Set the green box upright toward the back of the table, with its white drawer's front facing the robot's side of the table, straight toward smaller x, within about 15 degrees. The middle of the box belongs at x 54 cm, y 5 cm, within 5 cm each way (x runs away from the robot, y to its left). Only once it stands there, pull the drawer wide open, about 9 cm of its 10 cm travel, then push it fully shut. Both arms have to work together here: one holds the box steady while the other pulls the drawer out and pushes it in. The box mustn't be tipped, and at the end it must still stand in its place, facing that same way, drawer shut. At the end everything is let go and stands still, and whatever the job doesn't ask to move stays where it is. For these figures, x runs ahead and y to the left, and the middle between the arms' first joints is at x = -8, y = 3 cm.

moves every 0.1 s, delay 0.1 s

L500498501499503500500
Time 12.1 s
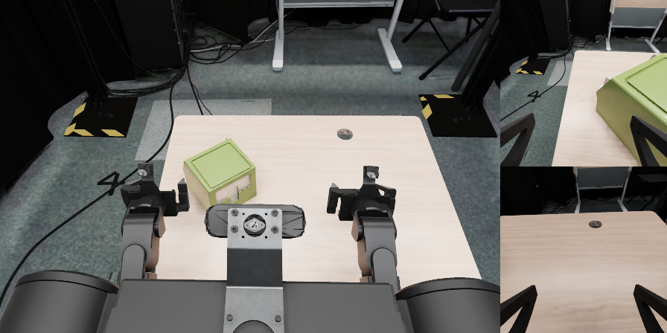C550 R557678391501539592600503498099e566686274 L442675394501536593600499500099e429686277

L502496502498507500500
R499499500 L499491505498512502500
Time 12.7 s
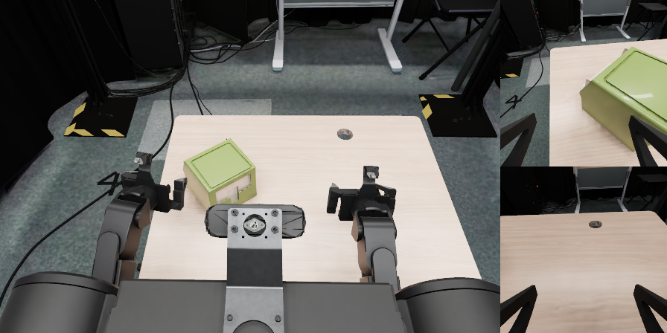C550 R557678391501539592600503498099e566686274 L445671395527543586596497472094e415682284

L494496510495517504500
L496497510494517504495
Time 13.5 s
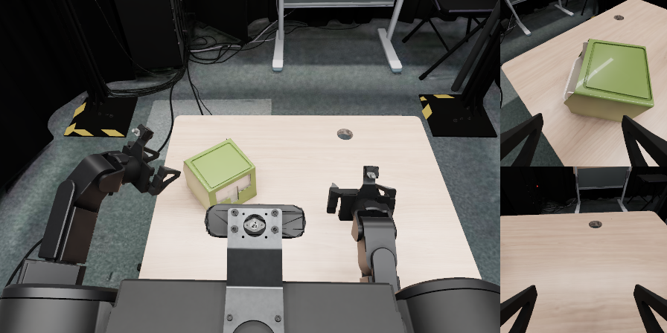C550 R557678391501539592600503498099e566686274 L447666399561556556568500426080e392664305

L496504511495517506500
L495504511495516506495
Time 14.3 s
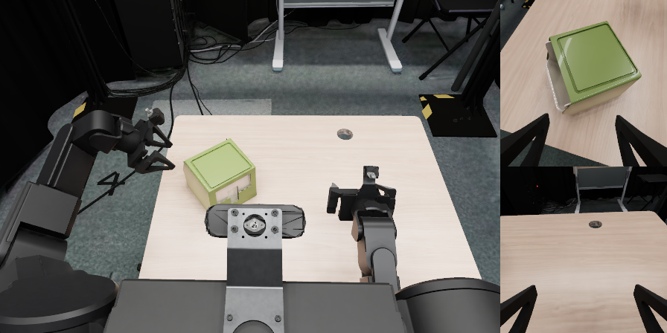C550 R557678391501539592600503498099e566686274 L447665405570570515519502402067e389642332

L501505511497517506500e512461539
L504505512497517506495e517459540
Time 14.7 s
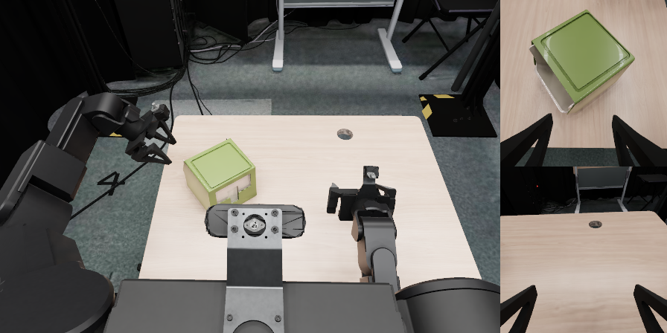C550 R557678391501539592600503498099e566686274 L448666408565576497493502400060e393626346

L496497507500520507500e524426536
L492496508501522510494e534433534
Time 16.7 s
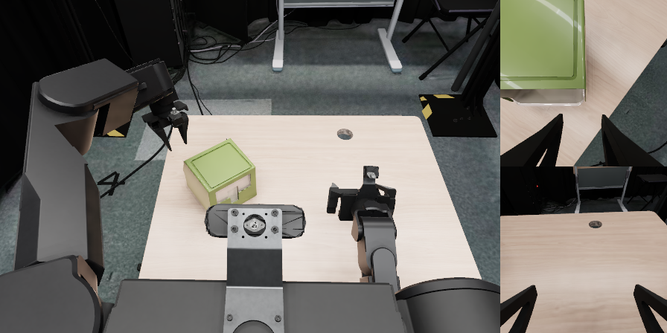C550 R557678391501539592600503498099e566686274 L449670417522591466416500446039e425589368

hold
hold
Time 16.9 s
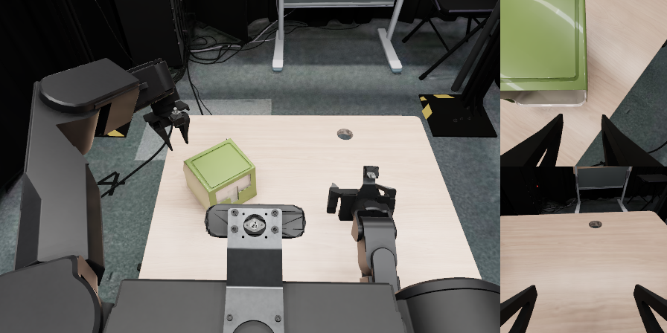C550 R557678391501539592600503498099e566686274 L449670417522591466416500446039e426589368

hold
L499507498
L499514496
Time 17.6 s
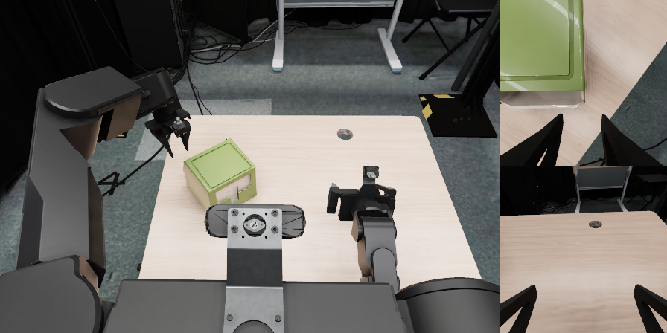C550 R557678391501539592600503498099e566686274 L449678416520593468416499446039e426593368

L505520493
L505521494
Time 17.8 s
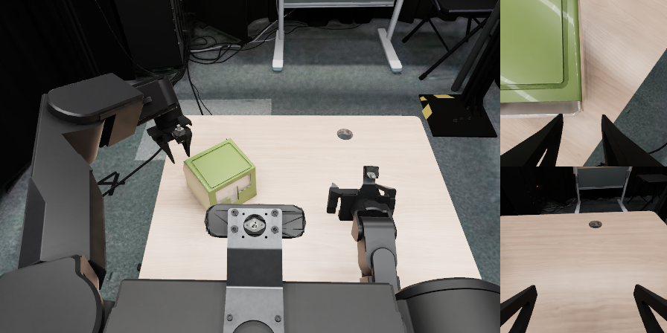C550 R557678391501539592600503498099e566686274 L449681415520592467415500447039e426596369

L505519493
L506515495
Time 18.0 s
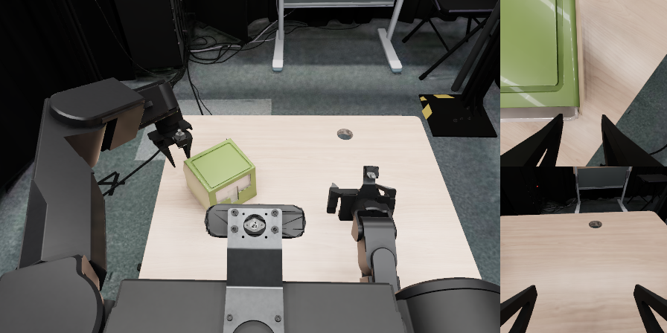C550 R557678391501539592600503498099e566686274 L449684415520592467415499447039e426598369

L505513496
L505513495
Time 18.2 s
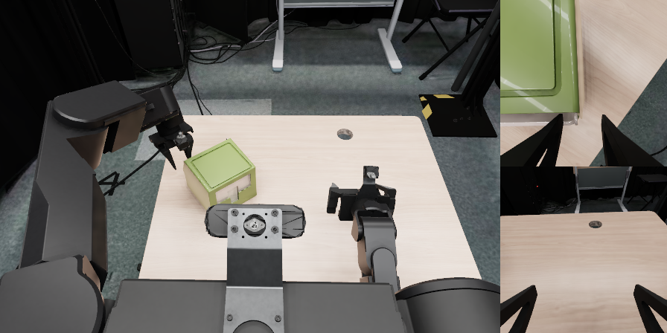C550 R557678391501539592600503498099e566686274 L449686415520592467415499447039e426599369

L505514494
L505510495
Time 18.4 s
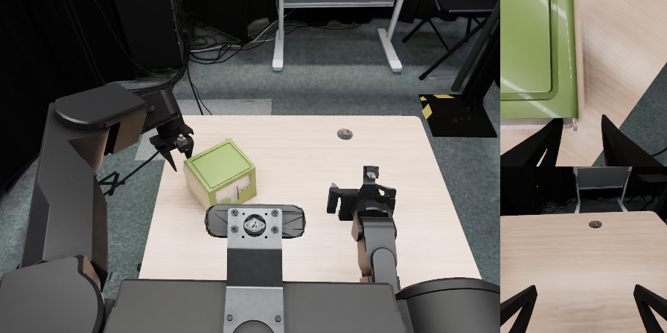C550 R557678391501539592600503498099e566686274 L449687414520592467415499447039e426600369

L506510495
L505511496
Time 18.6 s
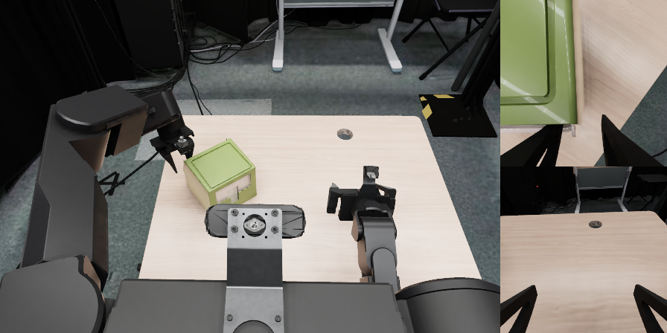C550 R557678391501539592600503498099e566686274 L449688414520592467415499447039e426601369

L506513495
L505510495499499498461
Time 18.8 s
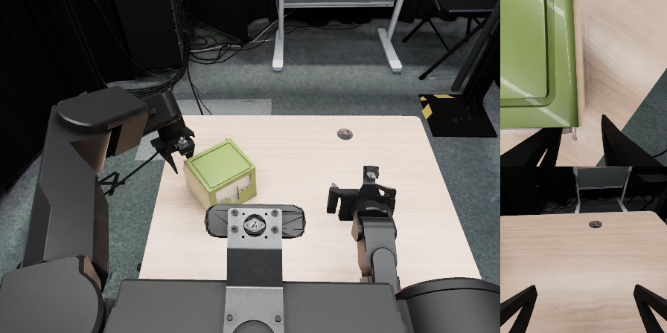C550 R557678391501539592600503498099e566686274 L450689414520592467415499447039e427601369

L504506496499499498461
L504505496499499498476
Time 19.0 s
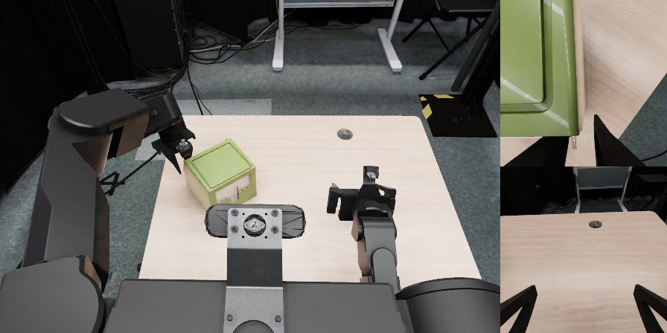C550 R557678391501539592600503498099e566686274 L450690414520592467415500447009e427602369

L503505496499499499492
L503505495498499498492
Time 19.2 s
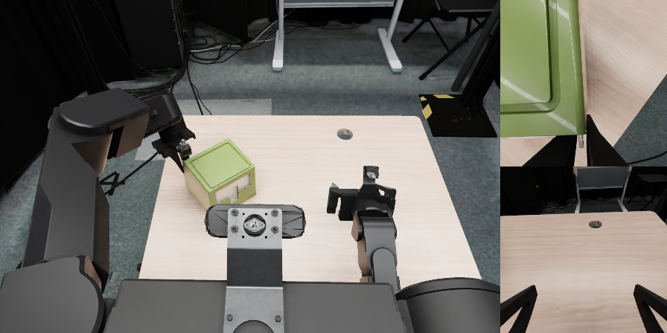C550 R557678391501539592600503498099e566686274 L450690414520592467415500447009e427602369

L503505495498499498492
L503505496
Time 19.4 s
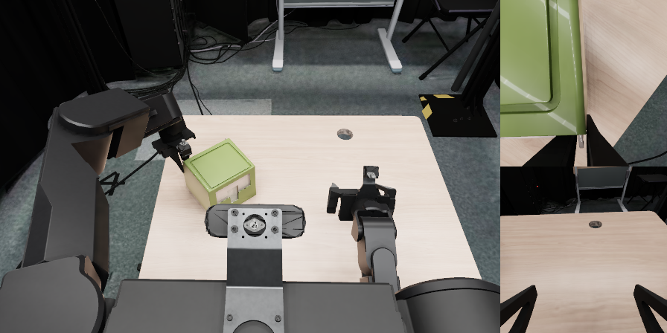C550 R557678391501539592600503498099e566686274 L450690414521592467416500447009e427602369

L501505496
L501505496
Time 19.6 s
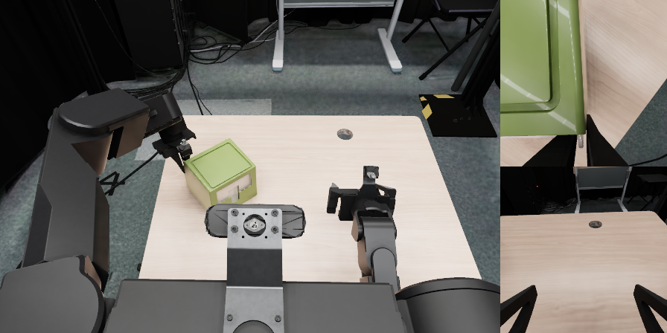C550 R557678391501539592600503498099e566686274 L451690414522592467416501446009e427602369

L500504496
L500504496
L500504497
L499504497
L500504497
L500494496499498500492
L501485495499496500492
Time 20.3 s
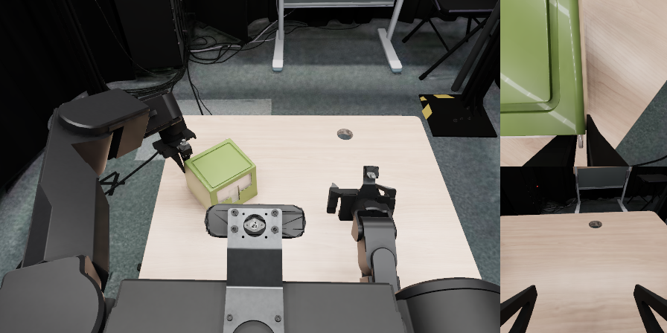C550 R557678391501539592600503498099e566686274 L451690413522592467417500445009e427602369

L503480494501490500492
L504478494501484500492
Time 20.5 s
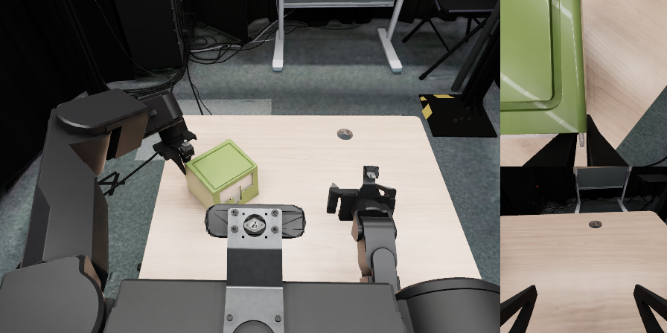C550 R557678391501539592600503498099e566686274 L452690411523591467420499440009e425602368

L505478496502483498492
L508482499503483498492
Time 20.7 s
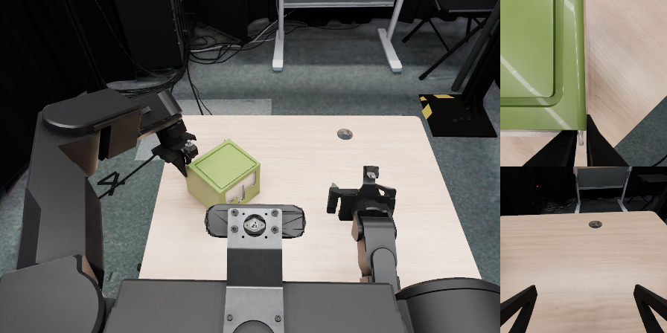C550 R557678391501539592600503498099e566686274 L453688409526592470429497430008e420601367

L511488496502482497492
L513494493501482497492
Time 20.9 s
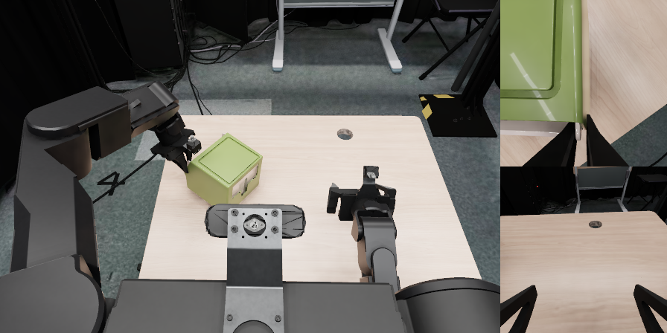C550 R557678391501539592600503498099e566686274 L454685409530592476439499421008e415603365

L513494493501482497492
L512492496501481497492
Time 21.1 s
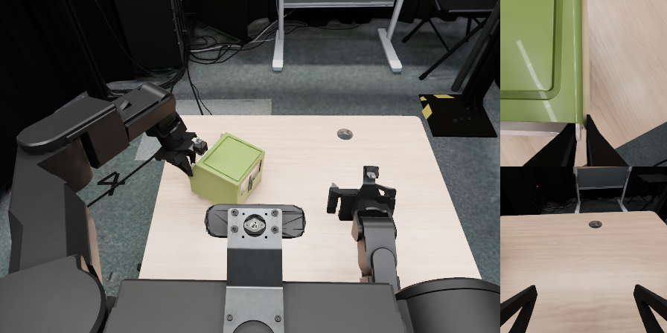C550 R557678391501539592600503498099e566686274 L457686406532592480451498413008e410610362

L513493499502481496492e480520484
L509495503502479497492e481493490
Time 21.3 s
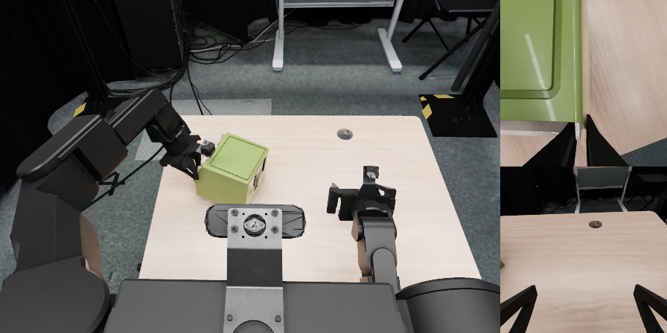C550 R557678391501539592600503498099e566686274 L463685403539590483463499407008e406619358

R500500500499499497500 L493497502502481507492
R500499501498498495500 L500492500502482503492
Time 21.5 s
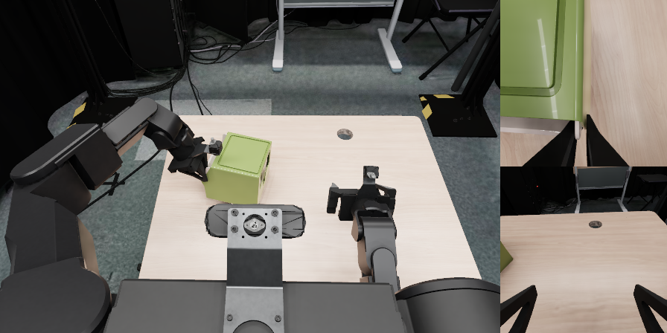C550 R557678391501540592600503498099e566686274 L465686404542590490479498402008e403619356

R502499502496495489494 L511493495502485502492
R504497504495493484494 L519494493502485501492
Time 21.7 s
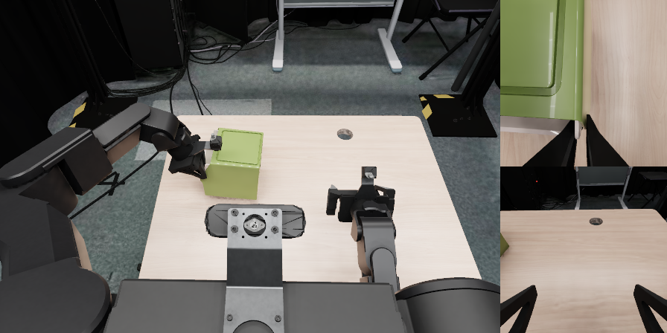C550 R556679390500543590600499500098e567686275 L466685405541591497495499400008e400619354

R507493506495492483493 L520496491501485500492
R504493506495492484500 L519495492501485499492
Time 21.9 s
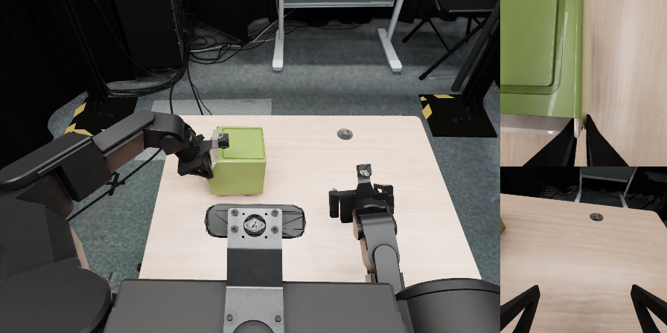C550 R557679390501548588599488506092e572685277 L470685404540592503509500400008e399620353

R504493506496492484493 L518495495501484500492
R504494505495491485495 L518493497501484500492
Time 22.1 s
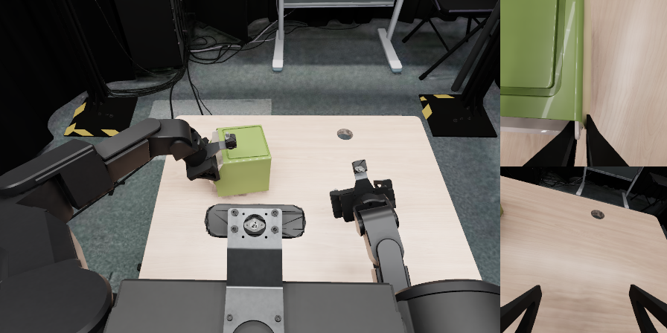C550 R558679391501552585597478513088e577684280 L474686403539592508522499403008e398623352

R506494505495491484493 L521492500502484499492
R506494506495490484495 L526491501502484498492
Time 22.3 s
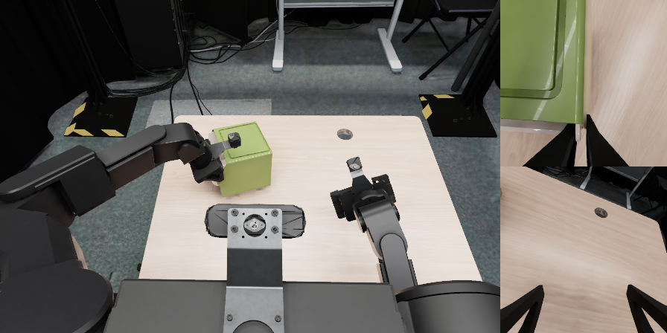C550 R558679391501556583593469520084e582682283 L476686403536592514537499407008e398626351

R504495506495490485493 L532491501502485498492
R505495506495490486500 L534490502503485498492e520521504
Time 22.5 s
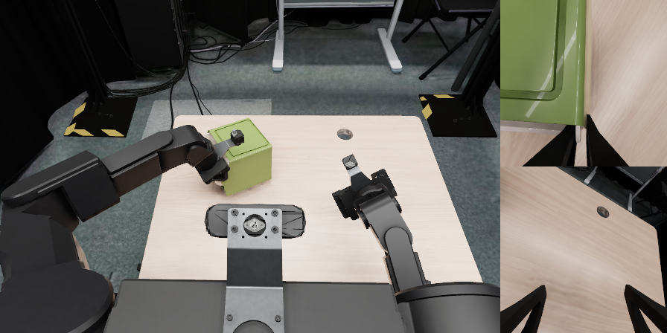C550 R559678392501560580587460529079e587679286 L479686404534592519551499414008e400629351

R505498505493489486493 L532490504503485499492e523521505
R506499505493489486495 L532490505502485498492
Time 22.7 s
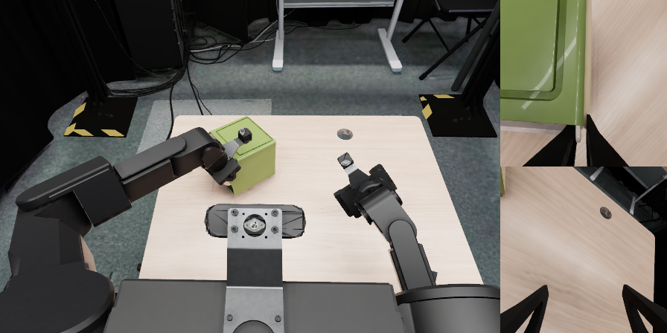C550 R559677392501565576578452540073e593675291 L485687405529592525565500424008e405634352

R507498506494489487493 L531489508503484498492
R506499506494489487500 L529490510503484498492
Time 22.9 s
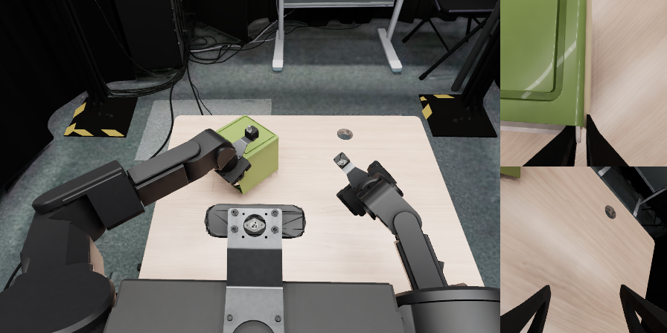C550 R559677393500567574572449547070e596673294 L489687405527592527572500431008e409637352

R507499506494489487493 L529490511503484499492
R507498506493489487500 L528490514503483499492
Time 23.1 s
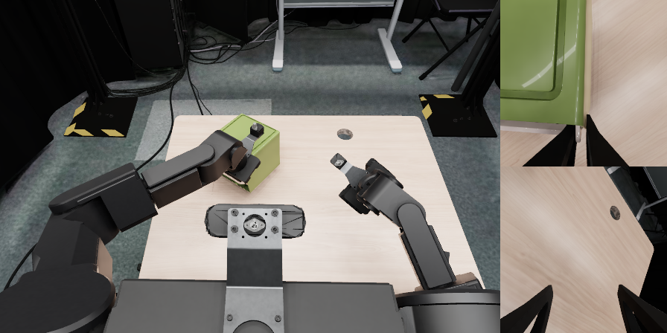C550 R560677393500571571563445555065e600669297 L494686407523592531581500441008e415639354

R508498505493489487494 L527491517502483499492
R508498506494488488500 L523493519502482500492
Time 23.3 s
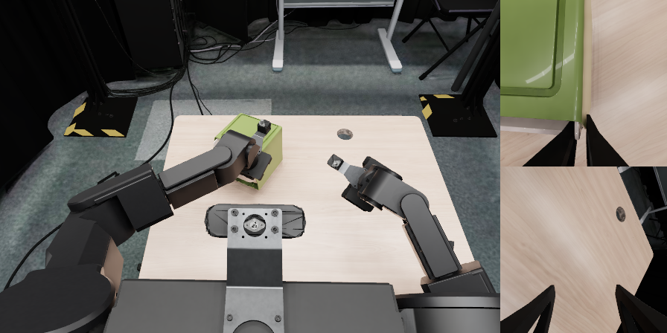C550 R560677394500575567553443563061e603666301 L499685408520592535588499452008e423641356

R508499505493488488493 L521494521502481500492
R509499506493489489495 L519496521502481501492
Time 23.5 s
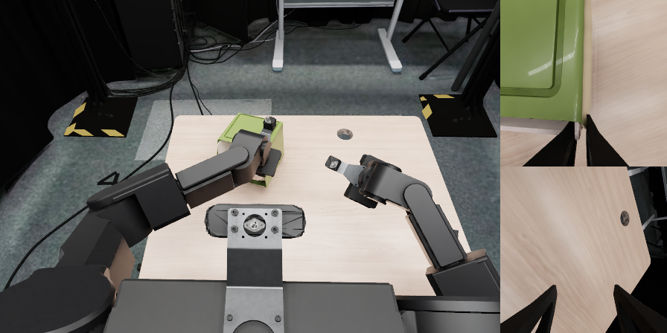C550 R560677394500578563541443571057e606662305 L504686410515592537593499464008e431643357

R507499506497494493500 L510495517501489501492e524488511
R508500504497495494495e513480512 L506496518501491501492e520486511
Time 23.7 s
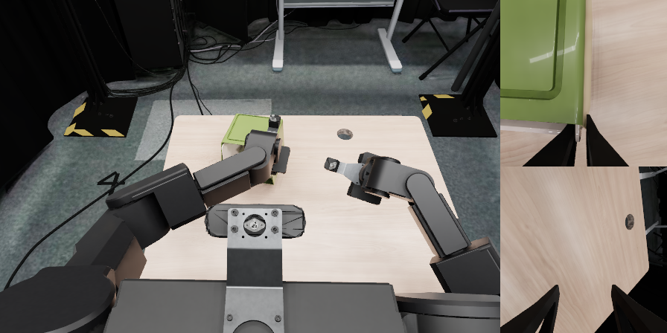C550 R561676395500580560532443576053e609657309 L510687412512592537597497476008e439642359

R505502501495493494495e514477513 L502495521503488503492
R510497504496493492500 L508497519503489503492
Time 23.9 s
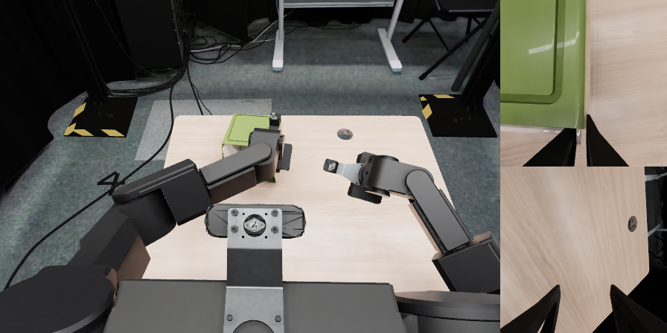C550 R561677395500582557527445579049e610655311 L509688414509592538599498483008e441642359

R507497504498496495500 L512494513503494501492
R505500503497495496500 L505495512503496501492
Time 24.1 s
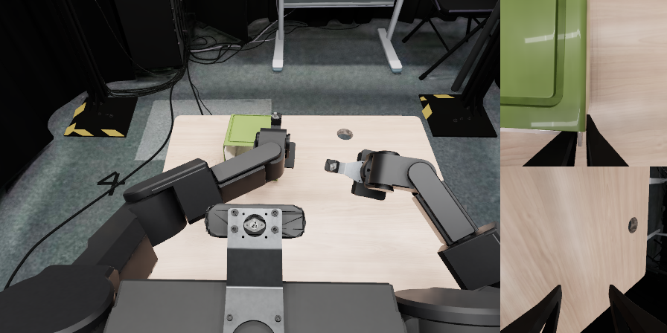C550 R562676396501583556521445581048e612651313 L511689416505592538599499489008e446641360

R505502501496494495500 L501497512503496501492
R508498505497495495500 L500498511502496501492
